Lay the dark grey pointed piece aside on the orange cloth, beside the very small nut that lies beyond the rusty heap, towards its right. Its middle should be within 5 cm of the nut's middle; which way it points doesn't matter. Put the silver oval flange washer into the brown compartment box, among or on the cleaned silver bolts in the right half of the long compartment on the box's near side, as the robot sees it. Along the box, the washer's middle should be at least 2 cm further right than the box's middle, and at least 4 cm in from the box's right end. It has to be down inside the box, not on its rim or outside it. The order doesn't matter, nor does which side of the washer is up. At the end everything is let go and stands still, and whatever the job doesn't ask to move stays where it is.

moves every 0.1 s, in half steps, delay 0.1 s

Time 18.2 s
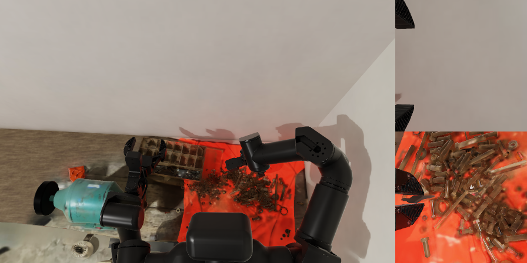C563 R579799348533594494482512598012e595675318 L451737367510525596600500490105e443768247

R544506526
R524500517
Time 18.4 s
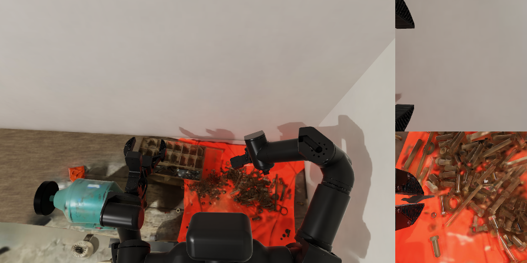C563 R583800350534594494483512598012e596675317 L451737367510525596600500490105e443768247

R513508511e510514499
R507518511e508522503
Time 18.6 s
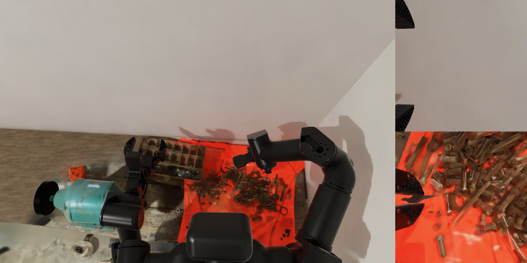C563 R585800351534594495483512598012e597676317 L451737367510525596600500490105e443768247

R508522505
R506518505
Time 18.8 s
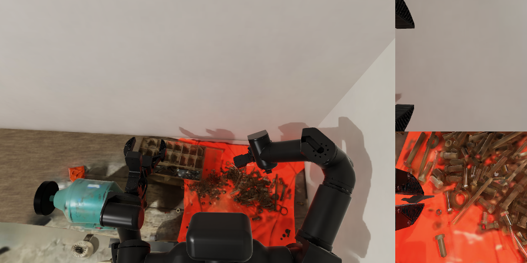C563 R586803351534594494483512598012e598678317 L451737367510525596600500490105e443768247

R503514506
R505514507
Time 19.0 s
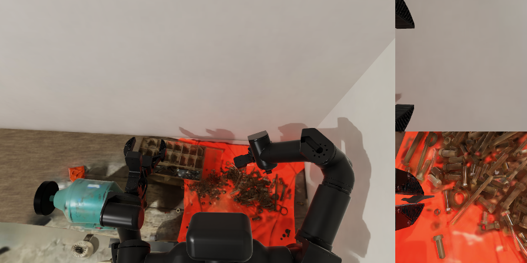C563 R586804351534594494483512598012e598679318 L451737367510525596600500490105e443768247

R505514507
R505514507
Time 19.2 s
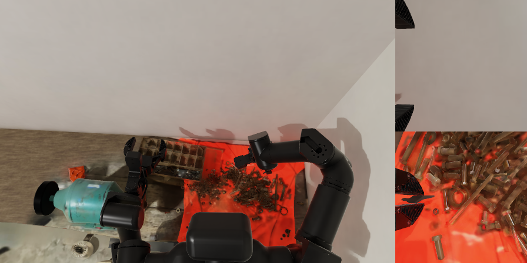C563 R587806352534594494483512598012e598680318 L451737367510525596600500490105e443768247

R503508506
R501502506
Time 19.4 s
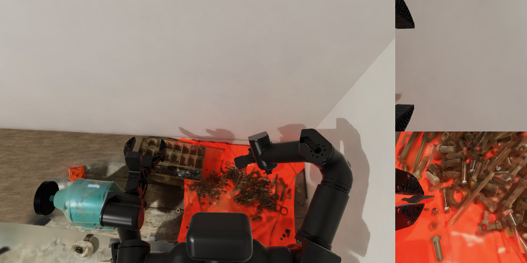C563 R587807352534594494483512598012e598681318 L451737367510525596600500490105e443768247

R502500504
R502500504
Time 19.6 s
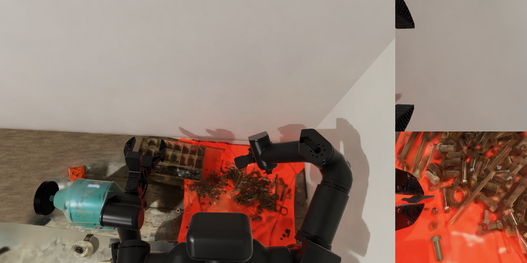C563 R587807352534594494483512598012e598681318 L451737367510525596600500490105e443768247

R500500504
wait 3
R500500502500500500514
R500500500500500500513
R500500500500500500511
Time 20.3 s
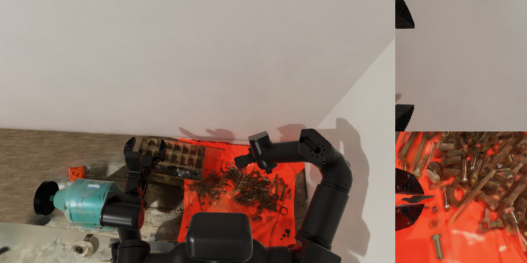C563 R587807353534594495483512598020e598681318 L451737367510525596600500490105e443768247

hold
hold
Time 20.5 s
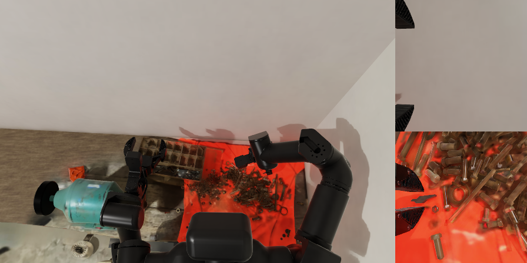C563 R587807353534594495483512598023e598681318 L451737367510525596600500490105e443768247

hold
hold
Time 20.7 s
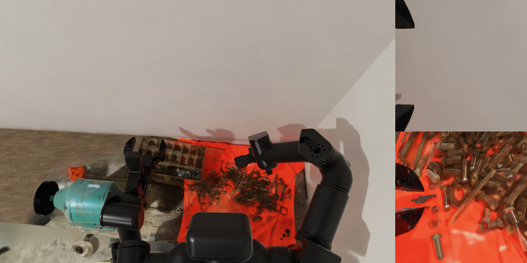C563 R587807353534594495483512598024e598681318 L451737367510525596600500490105e443768247

R500492500
R500484500
R500462500
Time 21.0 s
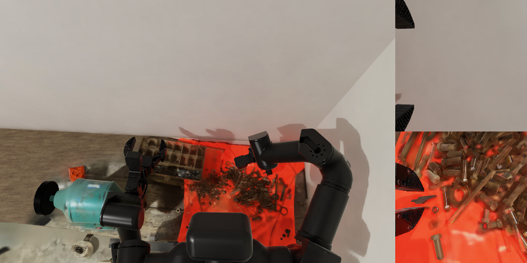C563 R587806353534594495483512598024e598680318 L451737367510525596600500490105e443768247

R502448500
R502442504500500500540
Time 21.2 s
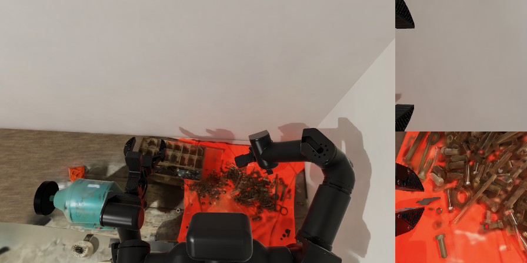C563 R587801352534594495483512598024e599677317 L451737367510525596600500490105e443768247

R502442502500500500540
R500458504502500500540
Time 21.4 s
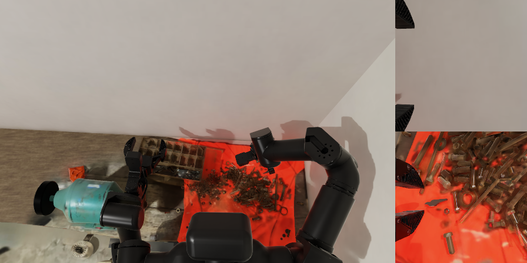C563 R587795352534594494483512598052e600673315 L451737367510525596600500490105e443768247

R500474502502500500540
R500488498500502500540
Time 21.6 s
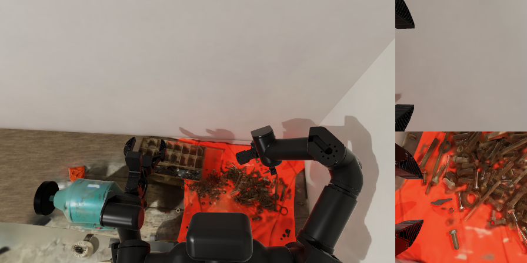C563 R587793353534594495482512598074e600671314 L451737367510525596600500490105e443768247

R500494500500502500530
R500496500500500500516
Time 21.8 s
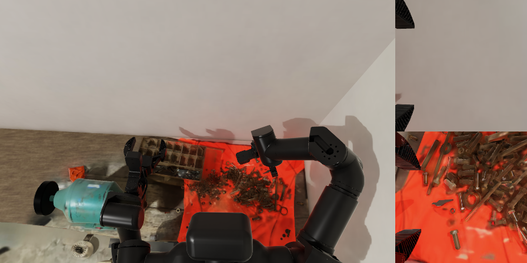C563 R587793352534594495483512598099e600671314 L451737367510525596600500490105e443768247

R500496502500500500506
hold
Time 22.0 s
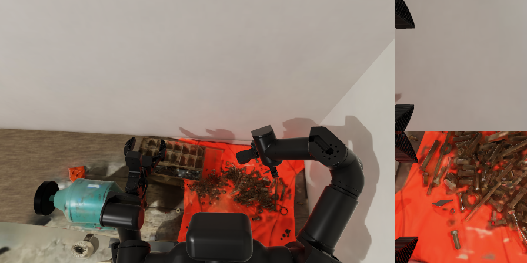C563 R587792352534594495483512598105e600670314 L451737367510525596600500490105e443768247

hold
hold
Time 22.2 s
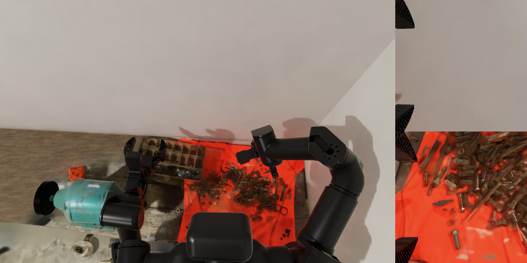C563 R587792353534594495483512598105e600670314 L451737367510525596600500490105e443768247

L513506489494504501495
L528514479488506503495
L539522472486508503491
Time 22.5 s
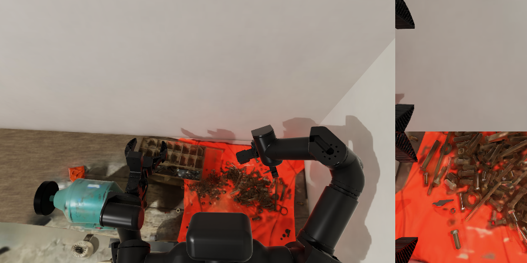C563 R587792353534594495483512598105e600670314 L454739365511530595599500488103e443768249

L547534469481510504493
L545538470479510504500e438484516
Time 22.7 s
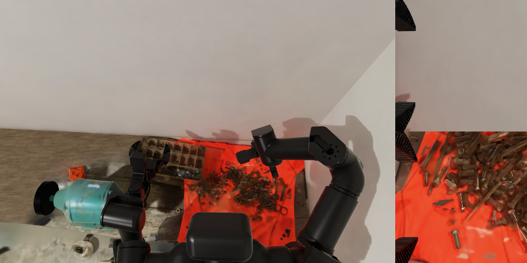C563 R587792353534594495483512598105e600670314 L459743361515535592599500484097e442768250

L533540467478510504493e417476526
L530546457473508505495e409470525
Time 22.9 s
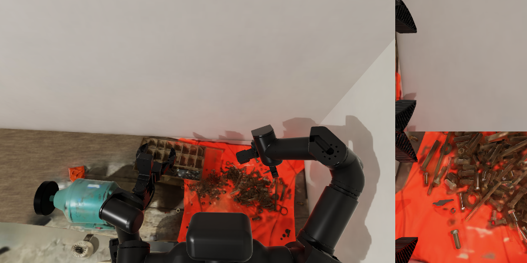C563 R587792353534594495483512598105e600670314 L463746360517540590598500481095e438767251

L533550447469510505500e421470524
L538554440467510505493e416464518
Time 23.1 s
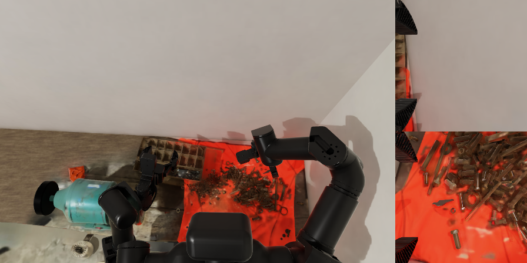C563 R587792353534594495483512598105e600670314 L466749356518546587598500479091e431765253

L541556436465510505495e409458509
L538556442468510503500e415456506
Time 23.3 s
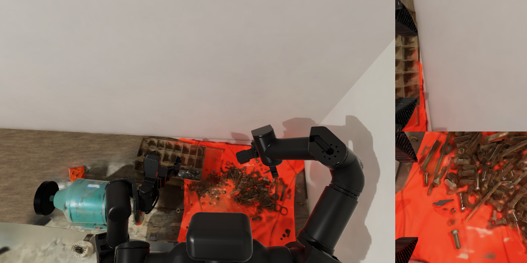C563 R587792353534594495483512598105e600670314 L471754349521556580597499476088e423761254

L537548449474508503493
L537542449476506504494
